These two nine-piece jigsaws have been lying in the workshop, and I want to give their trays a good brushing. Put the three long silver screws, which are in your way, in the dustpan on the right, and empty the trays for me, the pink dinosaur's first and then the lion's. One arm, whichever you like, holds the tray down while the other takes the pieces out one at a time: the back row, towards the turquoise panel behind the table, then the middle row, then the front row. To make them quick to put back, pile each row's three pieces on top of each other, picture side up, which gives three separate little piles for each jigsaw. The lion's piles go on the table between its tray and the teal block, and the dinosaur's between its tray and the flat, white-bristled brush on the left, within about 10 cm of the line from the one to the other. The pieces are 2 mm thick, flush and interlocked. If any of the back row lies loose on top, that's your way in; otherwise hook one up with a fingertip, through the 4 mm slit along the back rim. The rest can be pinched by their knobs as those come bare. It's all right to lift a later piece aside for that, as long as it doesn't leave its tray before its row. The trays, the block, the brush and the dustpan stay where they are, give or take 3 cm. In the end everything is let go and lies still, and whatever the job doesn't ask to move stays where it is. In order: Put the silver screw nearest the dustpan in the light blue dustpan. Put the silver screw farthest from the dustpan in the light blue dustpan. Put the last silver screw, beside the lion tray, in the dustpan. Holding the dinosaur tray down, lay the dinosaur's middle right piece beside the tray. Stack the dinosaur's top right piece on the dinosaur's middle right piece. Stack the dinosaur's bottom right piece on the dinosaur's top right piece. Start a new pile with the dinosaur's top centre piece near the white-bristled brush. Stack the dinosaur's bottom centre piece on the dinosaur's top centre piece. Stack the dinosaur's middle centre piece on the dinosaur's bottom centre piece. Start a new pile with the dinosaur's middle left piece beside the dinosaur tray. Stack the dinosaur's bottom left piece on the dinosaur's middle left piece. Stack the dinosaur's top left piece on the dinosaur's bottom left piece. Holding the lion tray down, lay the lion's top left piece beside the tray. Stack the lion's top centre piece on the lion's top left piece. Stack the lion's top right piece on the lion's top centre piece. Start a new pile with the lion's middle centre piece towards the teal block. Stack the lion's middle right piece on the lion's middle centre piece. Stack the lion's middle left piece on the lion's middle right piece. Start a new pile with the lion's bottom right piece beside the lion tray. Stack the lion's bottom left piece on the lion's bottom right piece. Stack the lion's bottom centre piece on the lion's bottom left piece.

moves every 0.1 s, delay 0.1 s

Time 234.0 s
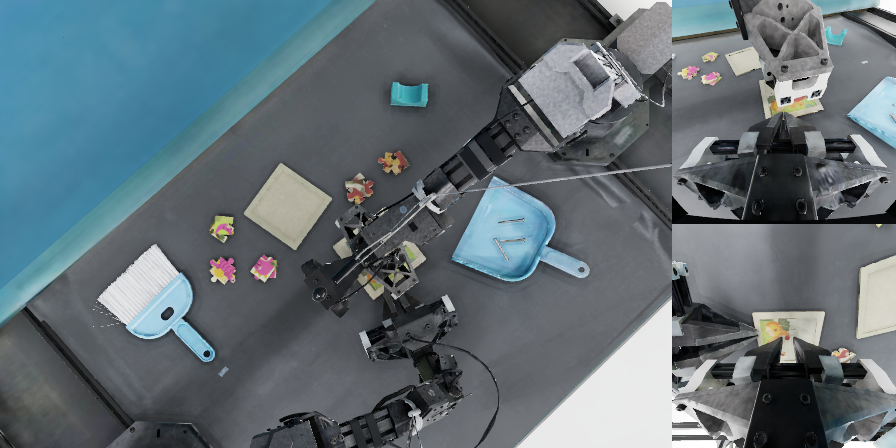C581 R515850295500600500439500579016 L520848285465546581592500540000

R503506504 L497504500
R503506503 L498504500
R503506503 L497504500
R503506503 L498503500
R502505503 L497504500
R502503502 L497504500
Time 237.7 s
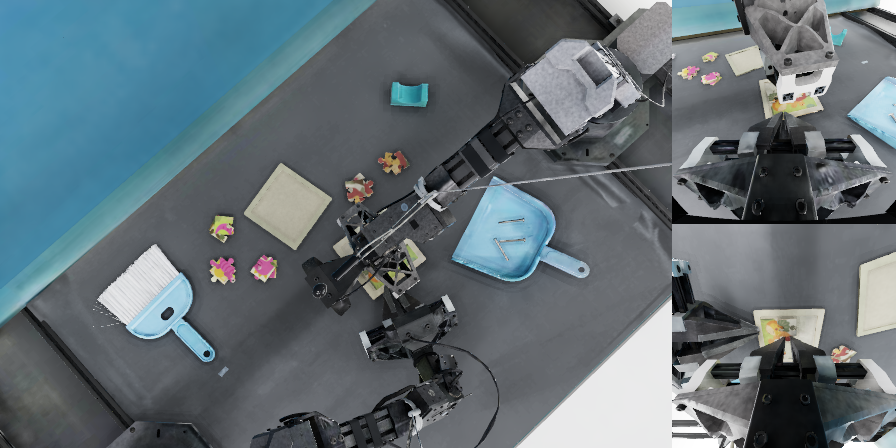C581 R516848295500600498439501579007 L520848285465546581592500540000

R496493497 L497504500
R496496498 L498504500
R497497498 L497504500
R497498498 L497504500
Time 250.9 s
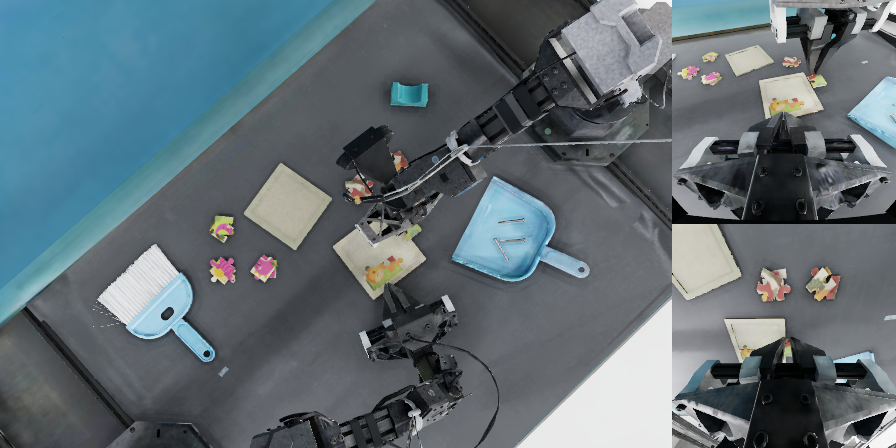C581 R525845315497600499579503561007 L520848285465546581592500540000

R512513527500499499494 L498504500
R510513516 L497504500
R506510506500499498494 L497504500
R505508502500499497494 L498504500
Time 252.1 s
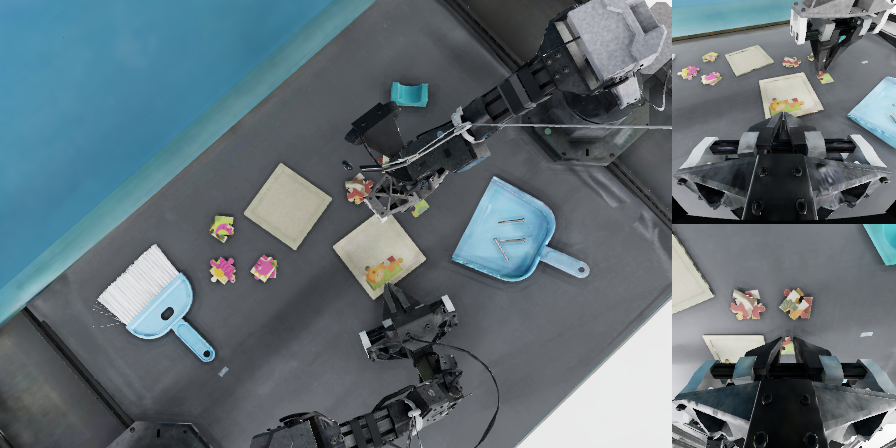C581 R529850322500600500579500561016 L520848285465546581592500540000

R502504500 L497504500
R499495498499499501500 L497504500
R496488497498500503500 L498504500
R488485484498500504500 L497504500
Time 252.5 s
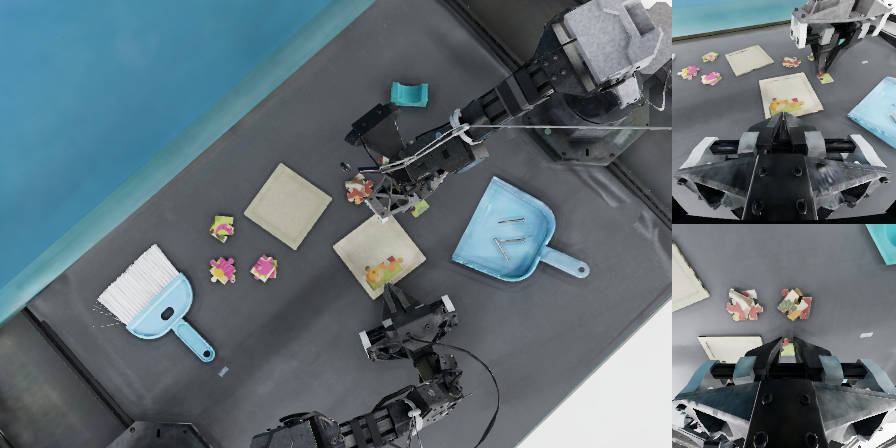C581 R529850322500600499579500562016 L520848285465546581592500540000

R482485474498500503500 L497504500
R477488463 L497503500
R476492459 L497504500
R477494461 L497504500
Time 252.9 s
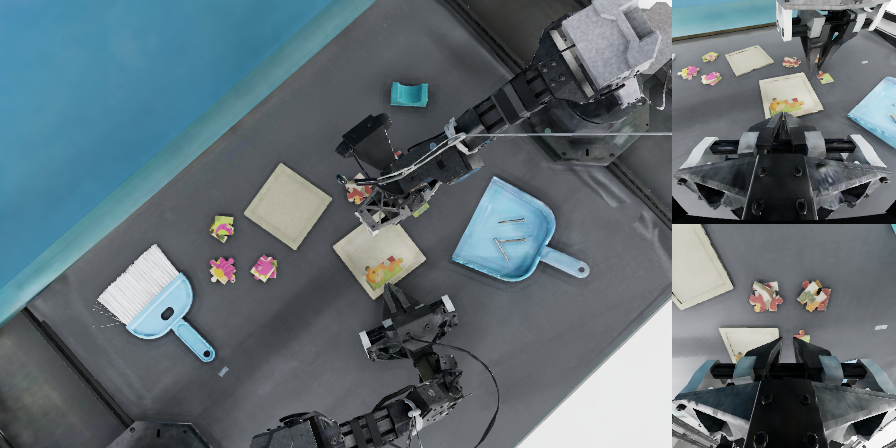C581 R523847313499600498579502562016 L520848285465546581592500540000

R477496461 L497504500
R478497464 L497504500
R480498468 L497504500
R483497473 L497504500
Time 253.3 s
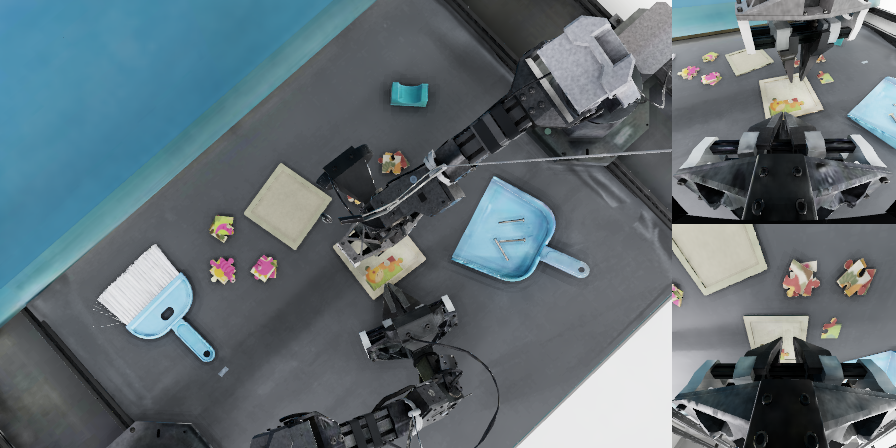C581 R517847302499600498579502562016 L520848285465546581592500540000

R488496480 L497504500
R490495483 L497504500
R490495485 L498504500
R490495485 L497503501
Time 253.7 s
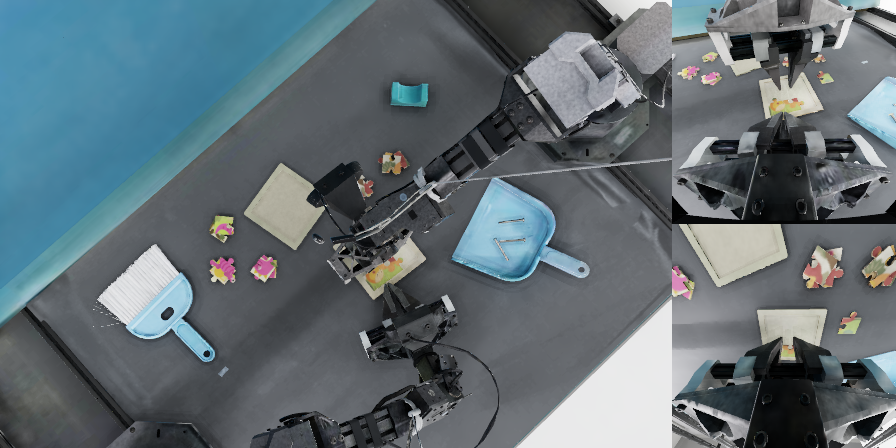C581 R514847297499600498579502562016 L520848285465546581592500540000

R491495486 L497504500
R491495487 L497504500
R492495487 L497505500
R492495486 L497504500
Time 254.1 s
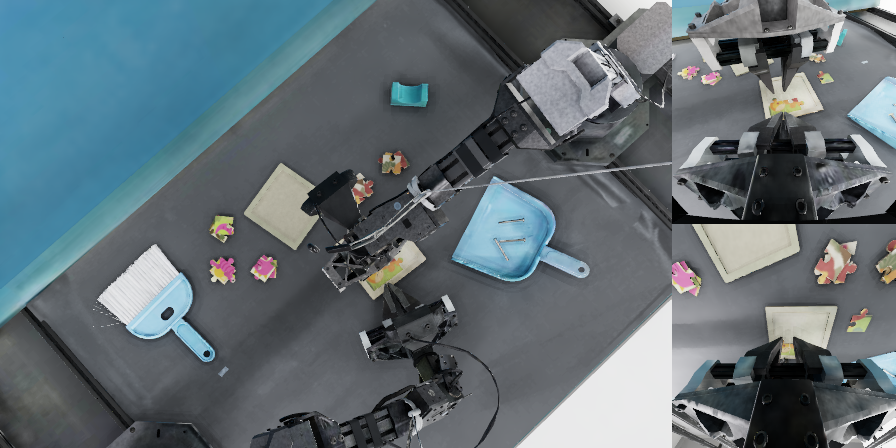C581 R512848295499600498579502562016 L520848285465546581592500540000

R493495488 L498503500
R494494490 L497504500
R495494493 L497504500
R496494494 L497504500
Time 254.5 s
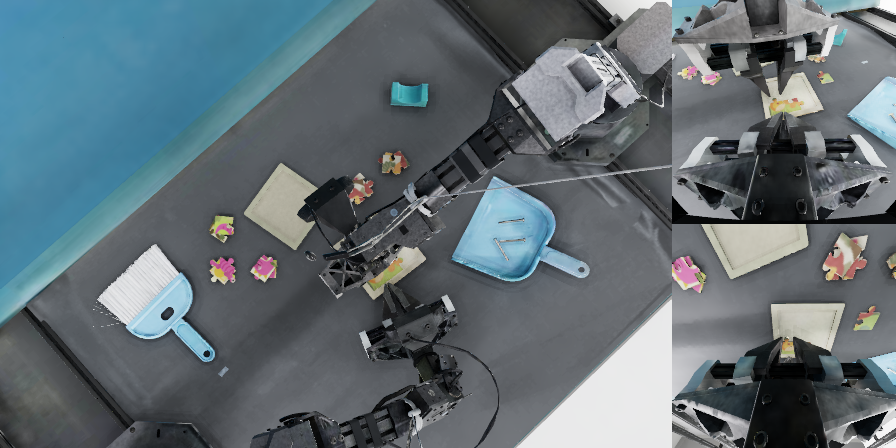C581 R511848293499600498578502562016 L520848285465546581592500540000

R496493494 L498503500
R496494494 L497504500
R497496496 L497504500
R498496497 L497504500
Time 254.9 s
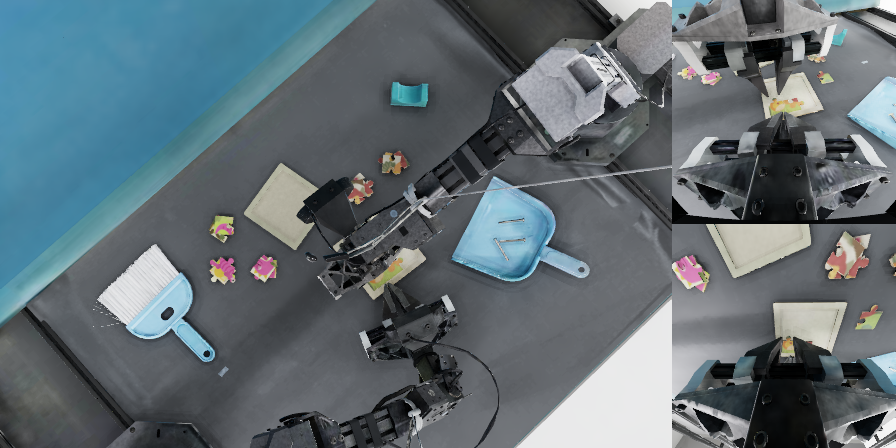C581 R510847292498600498578503562016 L520848285465546581592500540000

R499497498 L497503500
R499498499 L497503500
R499498499 L497504500
R499498499 L497504500
L497503500
L498504500
L497504500
L497504500
L497503500
L497504500
R501503502501499499500 L497504500
R503506502501500498500 L497504500
R503507502 L497504500
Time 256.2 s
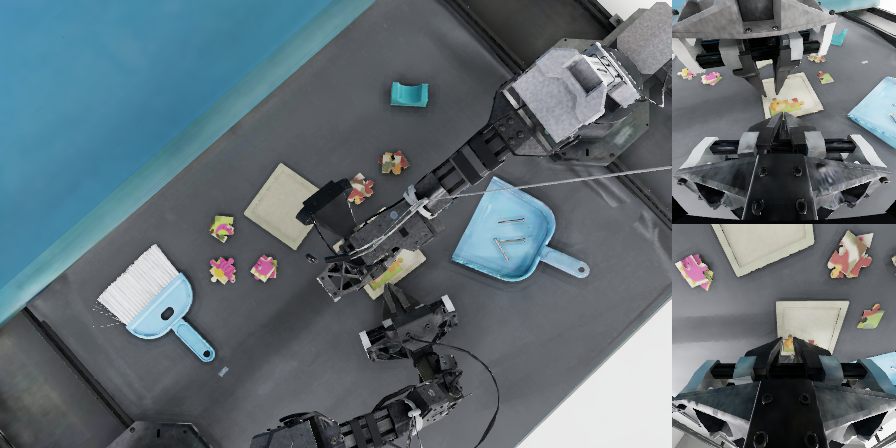C581 R510847291498600498578503562016 L520848285465546581592500540000

R503509503501500497500 L498504500
R504512504502500497500 L498503500
R505515504503500497500 L497504500
R503514504502500497500 L497504500
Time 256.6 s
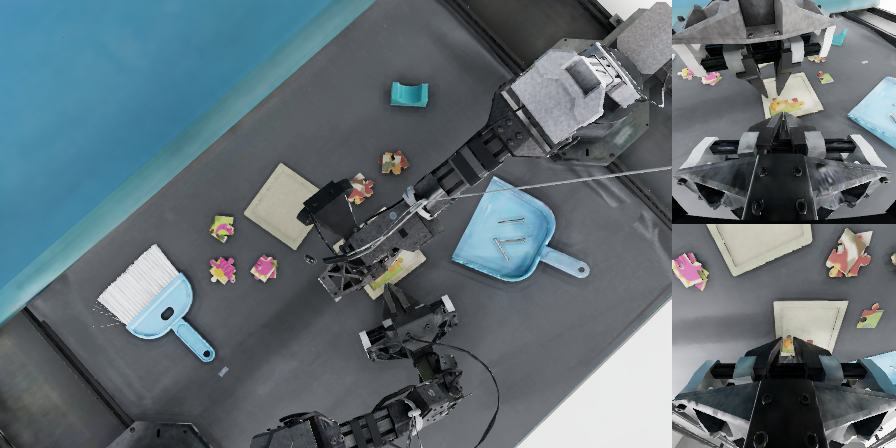C581 R511848292500600499579501562016 L520848285465546581592500540000

R503511502502499497500 L497504500
R502508502 L497504500
R502506501 L497504500
R502506502 L497503500
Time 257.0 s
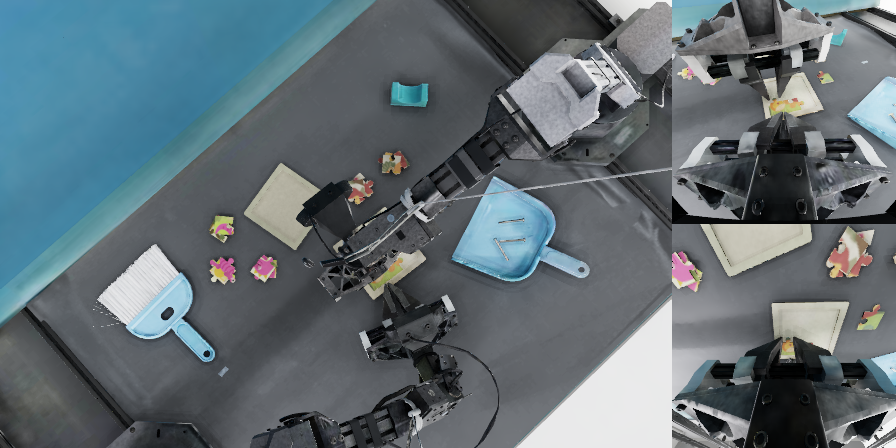C581 R511849292501600500579500562016 L520848285465546581592500540000

R502506502 L497504500
R501504502 L498503500
R501502501 L497504500
R501502501 L497504500
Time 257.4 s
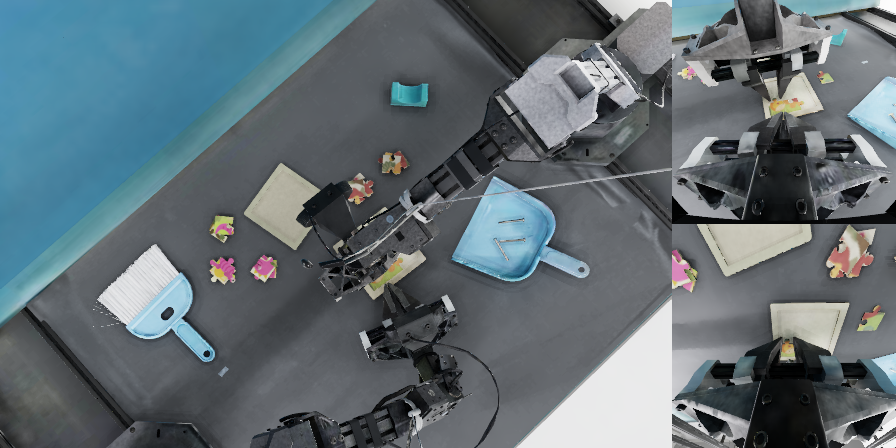C581 R511850292501600500578499562016 L520848285465546581592500540000

L498503500
L497503500
R501502501 L497504500
L497504500
L498504500
L498504500
R500502501 L498504500
L497504500
L498503500
L497504500
R502501501 L497504500
L498503500
R500501501500500500484 L498504500
R501501500500500500484 L498504499
R502501501500500500495 L497503500
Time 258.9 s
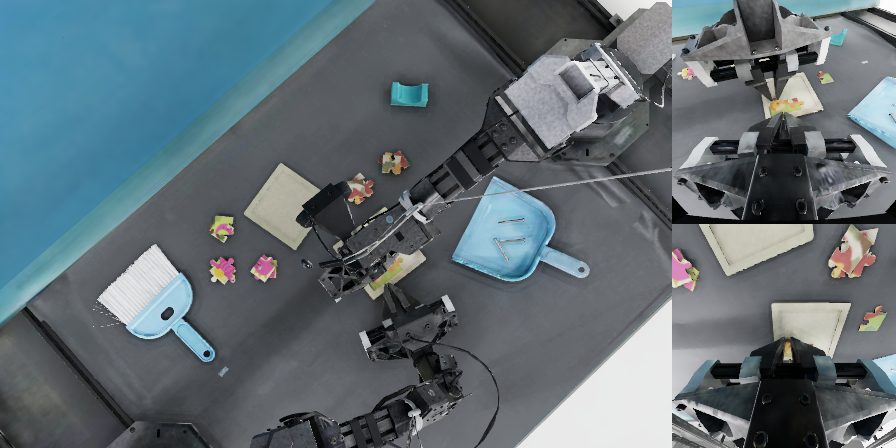C581 R511850292501600500578499562007 L520848285465546581592500540000

R502501501500500500495 L498503501
R502501502500501500495 L498504500
R500499501 L498503500
R499498499 L497504500
R499496500499500501495 L498504500
R498494499 L497504500
R498491499499500502495 L497504500
R497489499498500502495 L498504499
R496485498498501503494 L498504500
R495482497497501504494 L497504500
R495483496497500504494 L497504500
R496485497498500503494 L497504500
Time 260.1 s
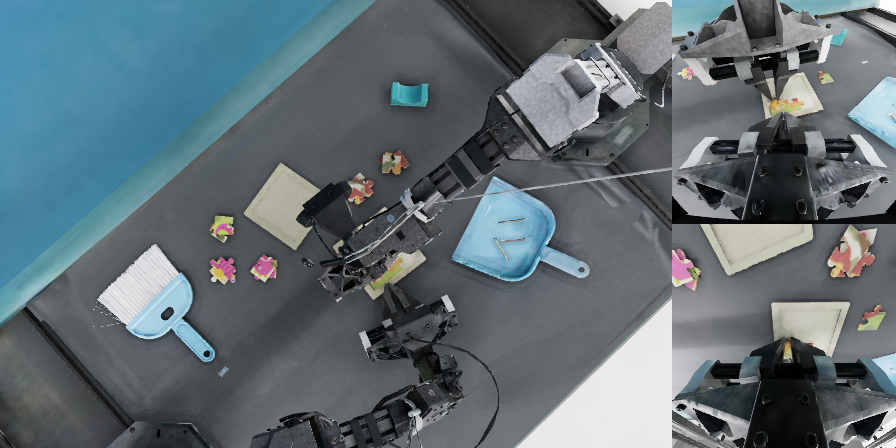C581 R511849292500600499578500563007 L520848285465546581592500540000

R496487498498501503494 L498504500
R495487498498501503494 L498504500
R496488498498500503494 L497504500
R496488497498500503494 L497504500
R497491498 L497504500
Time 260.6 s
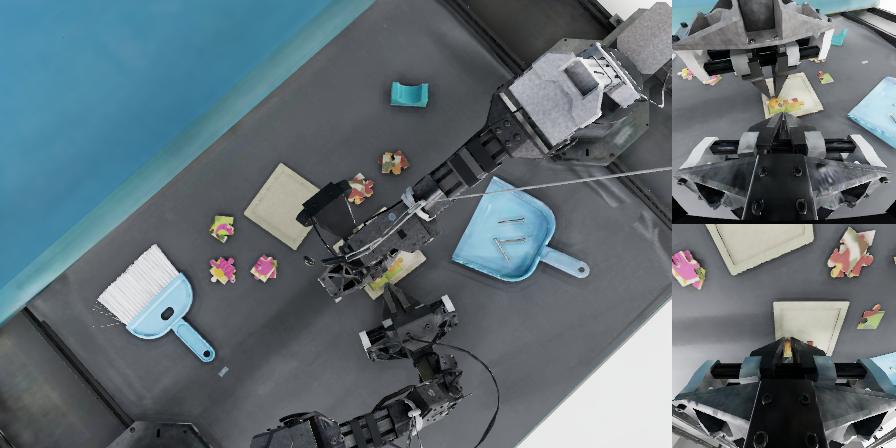C581 R511847291499600498578502563007 L520848285465546581592500540000

R498495499 L498504500
L497503500
L497504500
L498504500
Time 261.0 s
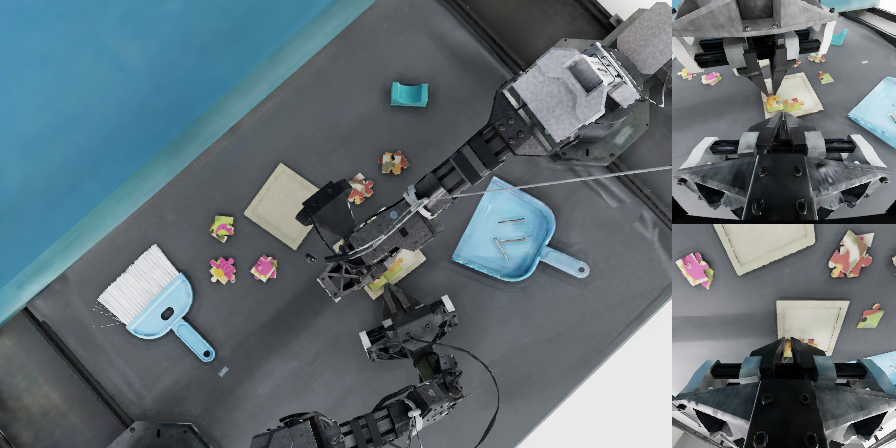C581 R510846291498600497578503563007 L520848285465546581592500540000

L497504500
L497504500
L498503500
L498504499
L497504500
R508500513 L498504500
R515499526 L498504500
R513499523 L497504500
R512499527 L497504500
R516500531 L497503500
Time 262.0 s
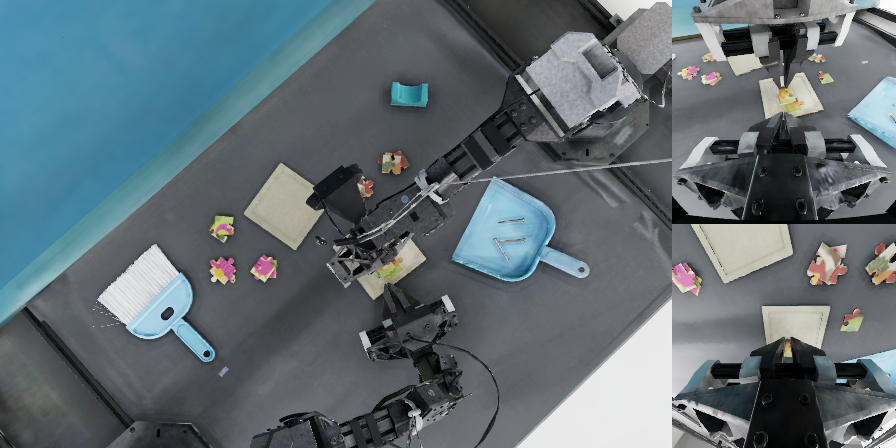C581 R515846298498600497578504562007 L520848285465546581592500540000

R519500537 L498504500
R514501527 L498504500
R514501528501501499495 L497504500
R519502531 L497504500
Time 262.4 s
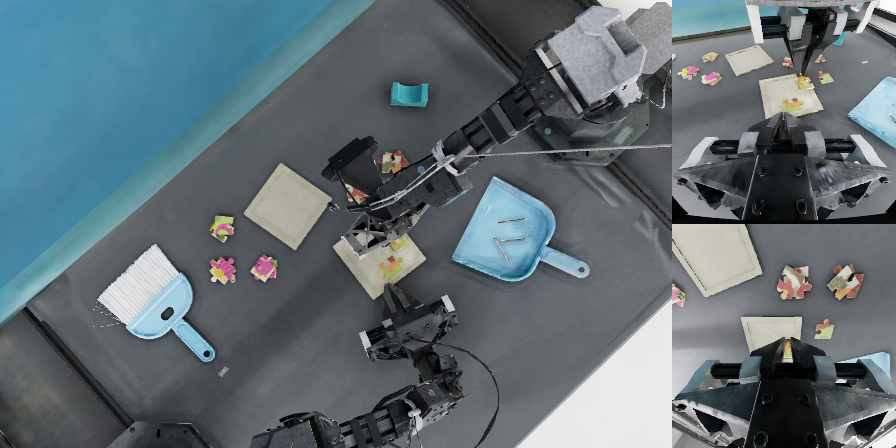C581 R521845309497600497578504562007 L520848285465546581592500540000

R521501536 L497504500
R515502528 L497504500
R514509524 L497504500
R517515523 L497504500
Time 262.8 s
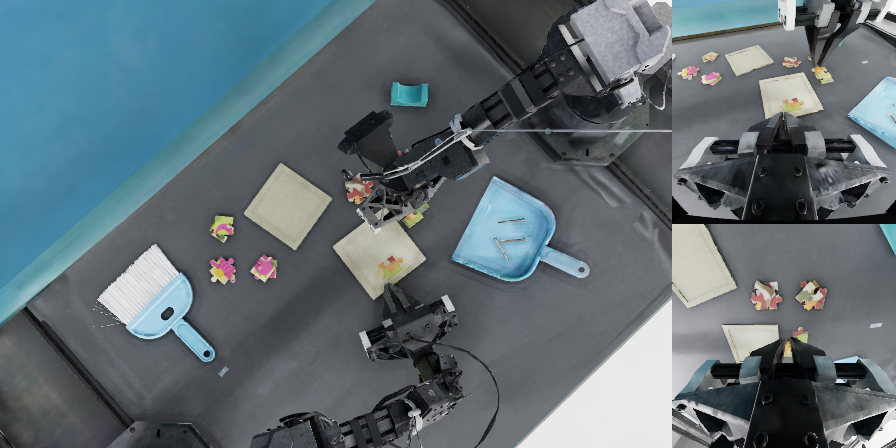C581 R526845319497600498578504562007 L520848285465546581592500540000

R513515517501500498494 L497504500
R508512509501500497494 L497504500
R505510504502500497494 L498504500
R505511503502500496494 L498504500
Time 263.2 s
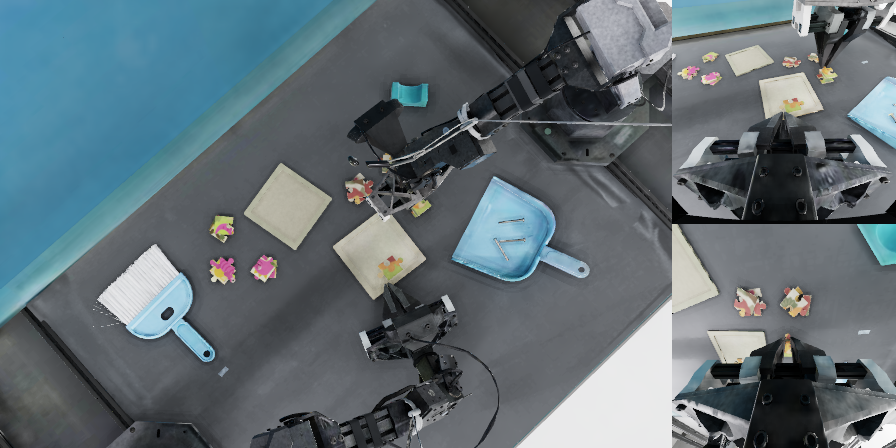C581 R529847322497600498578503562007 L520848285465546581592500540000

R505512503502500496494 L498504500
R505512503502500496494 L497504500
R504510502501500497514 L497504500
R504509503501500497510 L497504500
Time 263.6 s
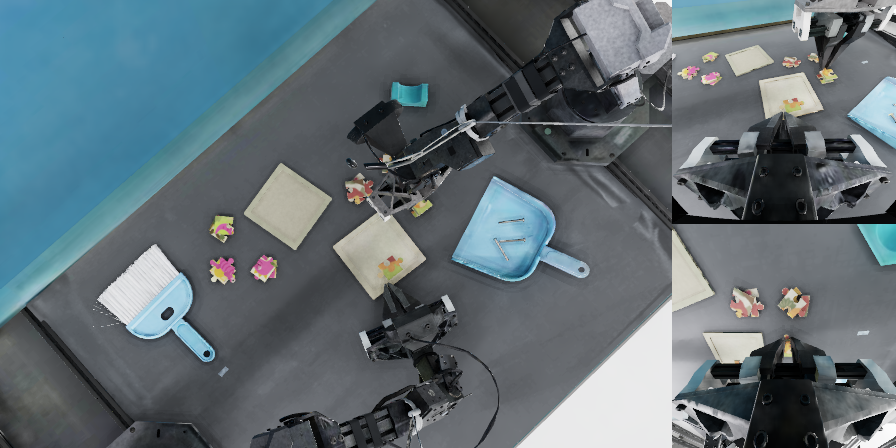C581 R529848323499600499578502562009 L520848285465546581592500540000

R504508503501500497506 L497504500
R504508502501500497500 L497504500
R504508502501500497500 L497504500
R504508503 L498503500
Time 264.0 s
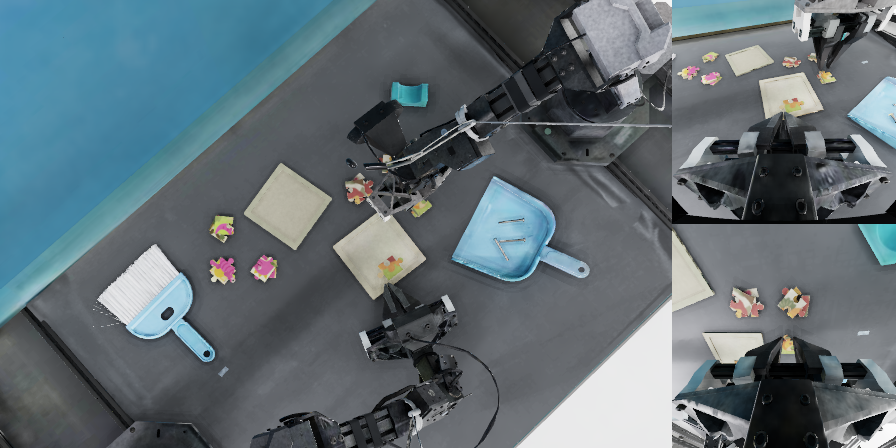C581 R530849323499600499578501562016 L520848285465546581592500540000

R500499501500500500500 L497504500
R495489498498500503500 L497504500
R492487486498500503508 L498504500
R491488475499500502508 L497504500
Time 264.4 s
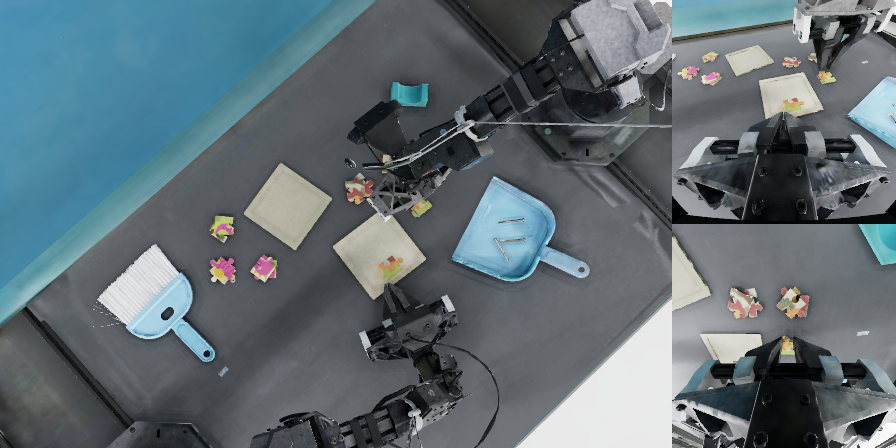C581 R529848322499600499579502562019 L520848285465546581592500540000

R487490462499499502518 L498504500
R487494455499498501514 L497504500
R487496459499499501508 L498504500
R487497461499499502515 L498504500
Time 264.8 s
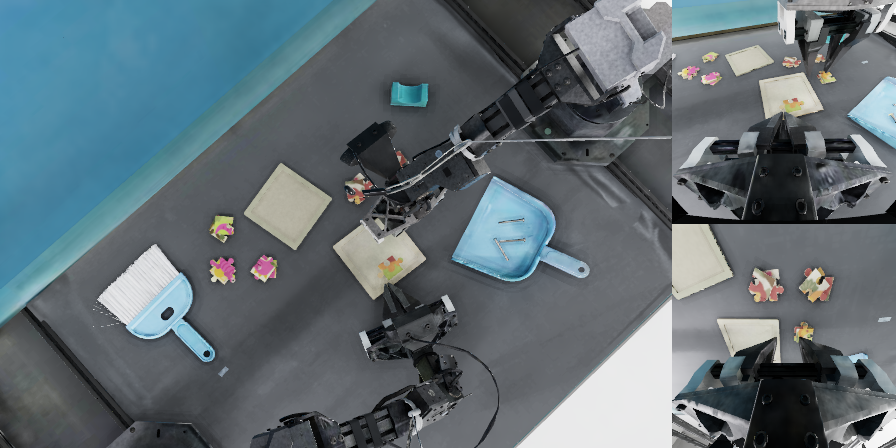C581 R526846310499600498578502562036 L520848285465546581592500540000

R488498464499500501514 L497504500
R489498466499499501507 L498504500
R491498472 L498504500
R493497479 L497503500
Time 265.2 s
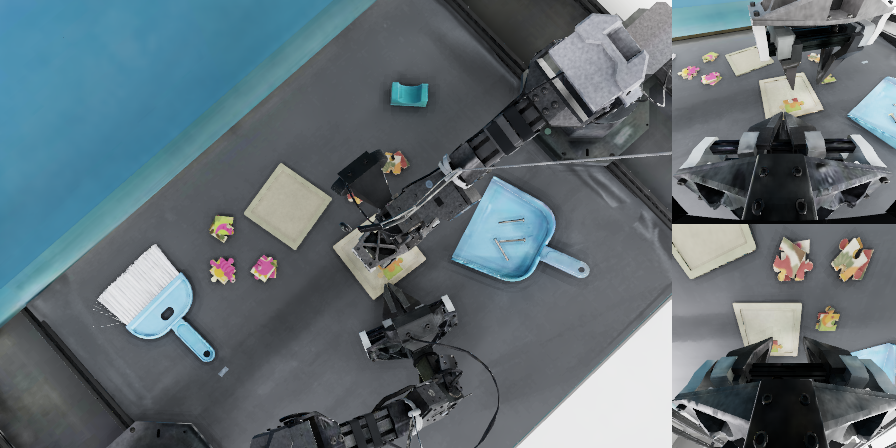C581 R523847301499600498578502563050 L520848285465546581592500540000

R494497482499500501509 L497503500
R495498483499500501509 L497504501
R495497483499500502505 L498504500
R496496484 L497504500
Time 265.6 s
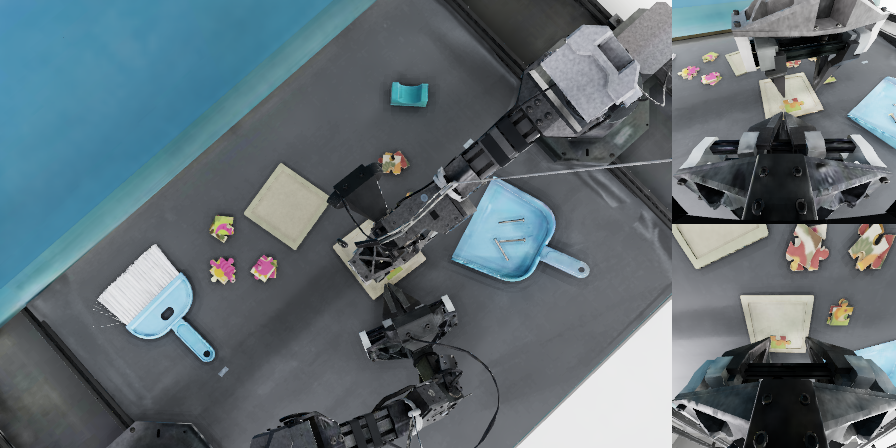C581 R522847297499600498578502563058 L520848285465546581592500540000

R496497484 L497504500
R495497486 L498503500
R495497486 L497504500
R496497488 L497504500
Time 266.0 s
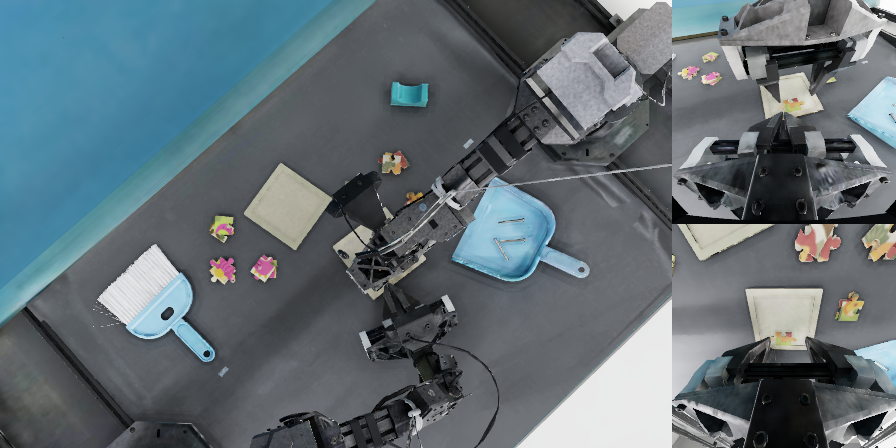C581 R521847294499600498578503563058 L520848285465546581592500540000

R496496491 L497504500
R497496493 L497504500
R497496494 L497504500
R498496493 L497504500
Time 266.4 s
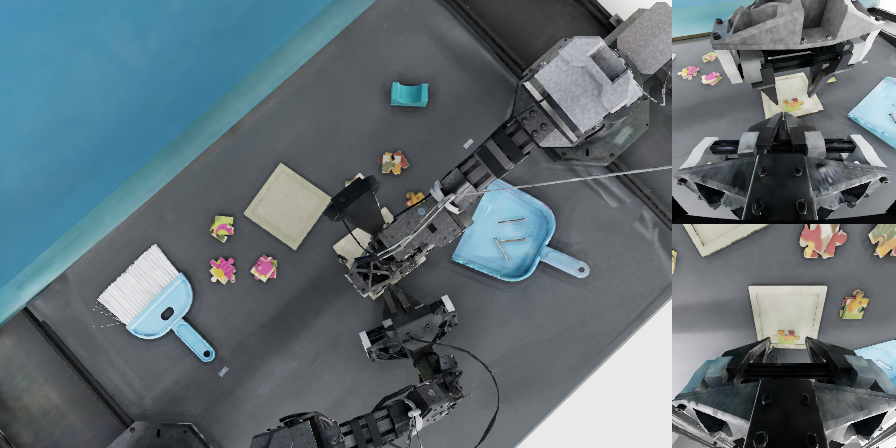C581 R521847293499600498578502563058 L520848285465546581592500540000

R497495494 L497504500
R499496495 L498503500
R499497497 L498504500
R499498498 L497504500
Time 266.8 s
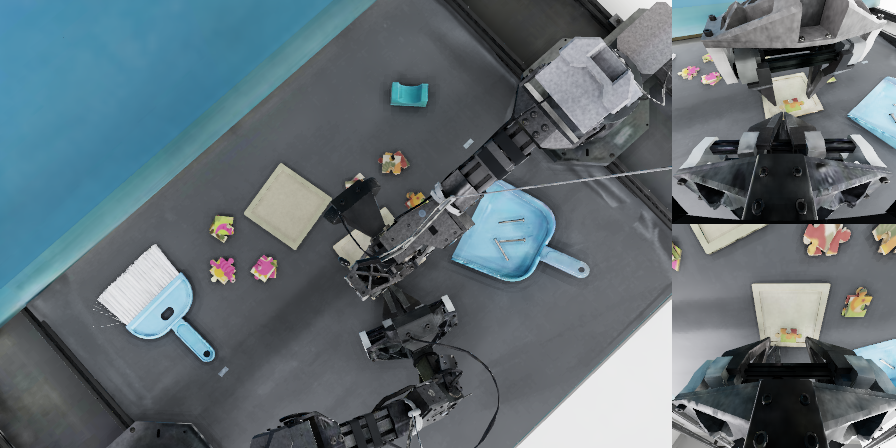C581 R520847292498600497578504563058 L520848285465546581592500540000

R499499499 L497504500
L497504500
L498504500
L497504500
L497504500
R500503500500501499500 L497504500
R500506500 L497504500
R501508500501502499500 L498504500
R502509501 L497504500
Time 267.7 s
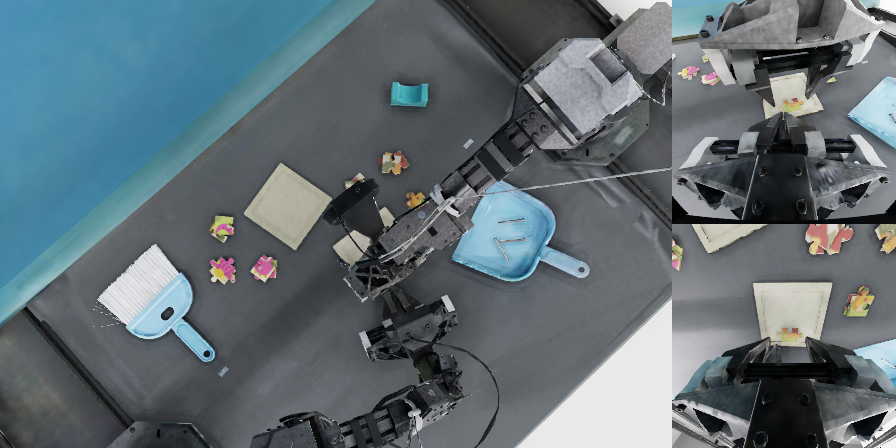C581 R520847291498600497578503562058 L520848285465546581592500540000

R502510502501501498500 L497504500
R503511502 L498504500
R503510502502500497500 L498503500
R502507501 L497503500
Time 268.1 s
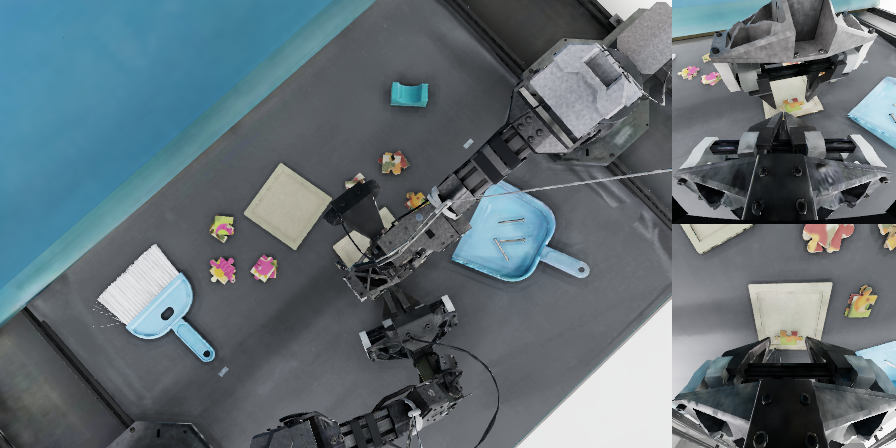C581 R521850292499600499579502561058 L520848285465546581592500540000

R501504501 L497504500
R502503501 L497504500
R502503501 L498504500
R501502500 L498503500
R502502501 L498504500
L497503500
R501502500 L497504500
L497504500
L497504500
L497504500
L497504500
L497504500
L497503500
L498503500
R501502501 L497504500
L497504500
L498504500
L497504500
L498503500
L497504500
L497504500
R501501501500500500482 L497504500
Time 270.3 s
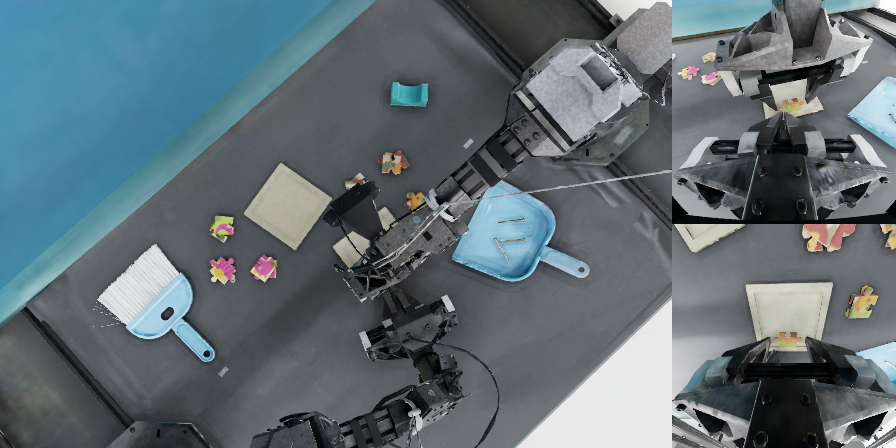C581 R521850292500600500579500561058 L520848285465546581592500540000

R501501501500500500482 L497504500
R501502501500500500489 L497503500
R501501501500500500493 L498504500
R501501501500500500493 L498504500
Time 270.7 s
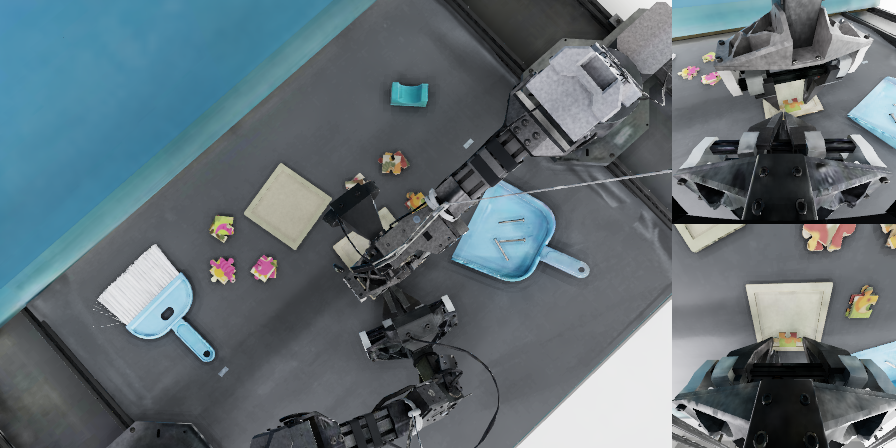C581 R521850292500600499579500561048 L520848285465546581592500540000

R501501501500500500493 L498504499
R501500501 L498503500
R500498500 L497504500
R500496500499500501490 L498504500
R499493499 L498504500
R499491499498500502490 L497504500
R497489499 L497504500
R496486498498500503490 L497504500
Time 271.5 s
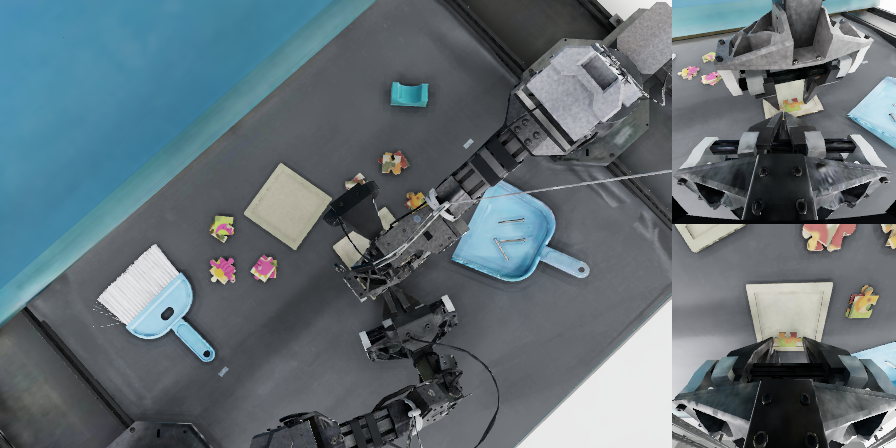C581 R521850292500600499579501561048 L520848285465546581592500540000

R496483497497500503490 L497504500
R496484498498500503490 L498504500
R497486498498500503490 L497504500
R498489499 L497504500
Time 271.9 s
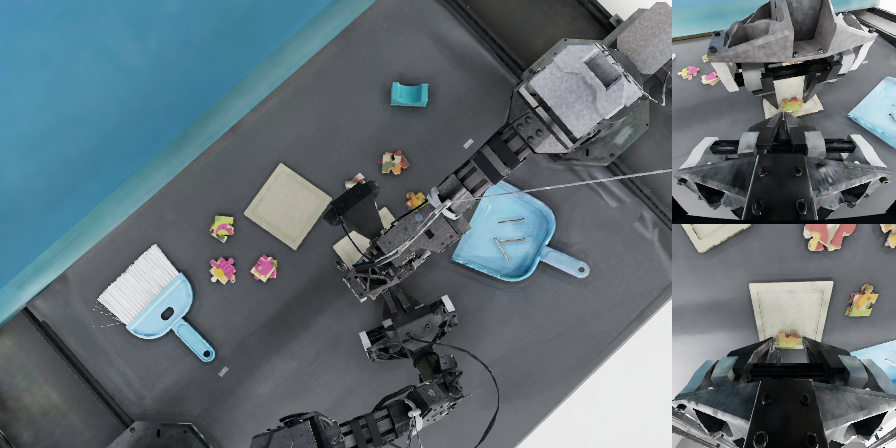C581 R520849291499600498579502561048 L520848285465546581592500540000

R498489500 L497504500
R498489499 L497504500
R497490499 L498504500
R498493499 L498504500
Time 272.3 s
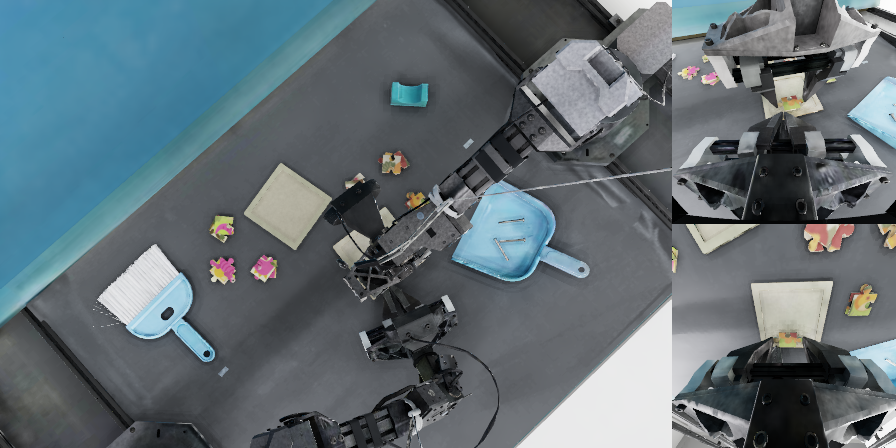C581 R520847291497600497579504561048 L520848285465546581592500540000

R499496500 L497504500
R499497500 L498503499
L497504500
L498504500
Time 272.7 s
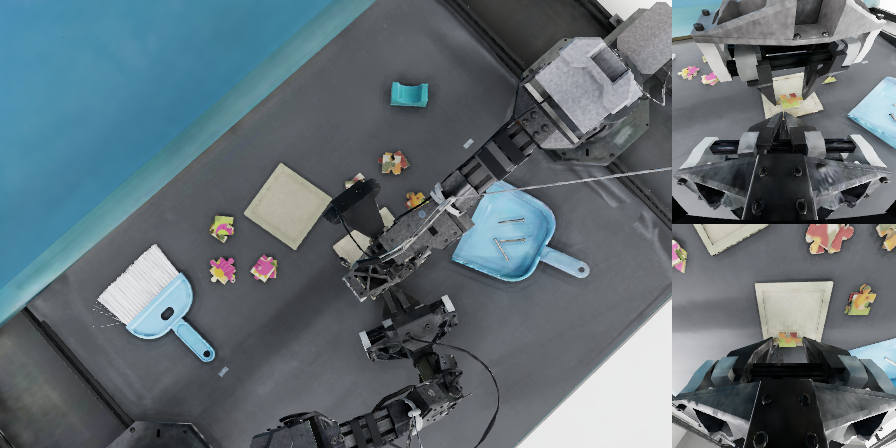C581 R520846291496600496579505561048 L520848285465546581592500540000

L498504500
L498503500
L497504500
L497504500
R505500511 L497504500
R509499523501500499490 L497504500
R512497533 L496505500
R512497539 L498503500
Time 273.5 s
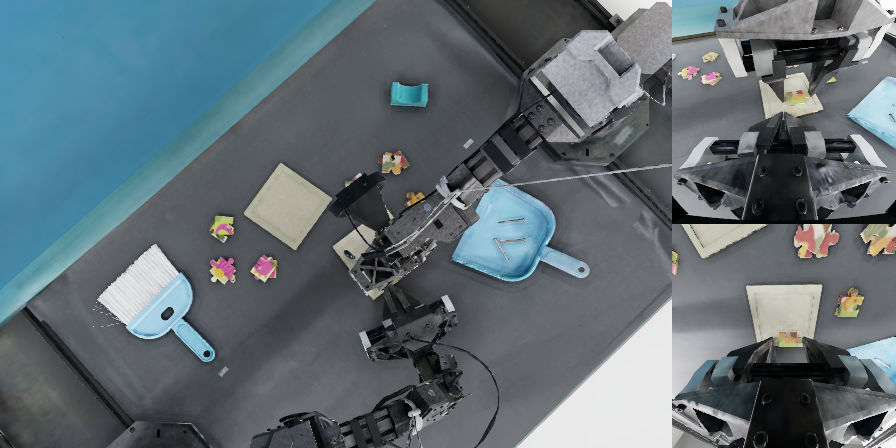C581 R523846297498600497579504562048 L520848285465546581592500540000

R511498537 L498504500
R513499537500501499490 L497504500
R514499538 L497504500
R513500534 L498504500
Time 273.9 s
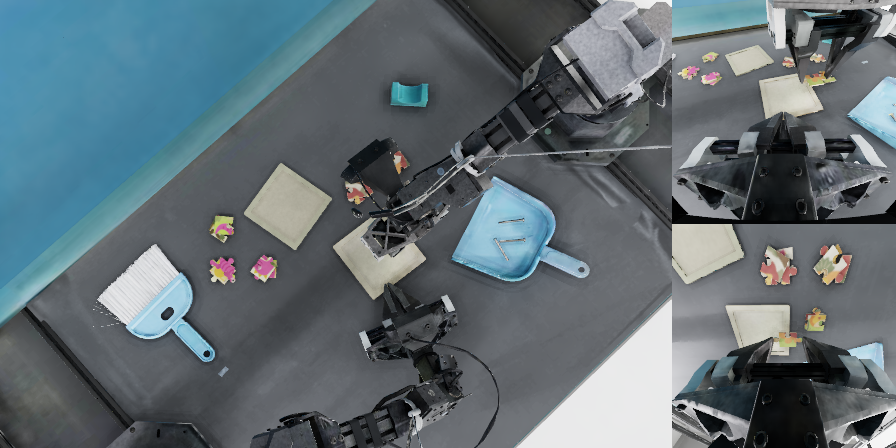C581 R528844310498600497579503562048 L520848285465546581592500540000

R512507528501501499490 L498504500
R512514523 L497504500
R509514515502500498490 L499500500500498499500
R505511508 L500495501500498498500
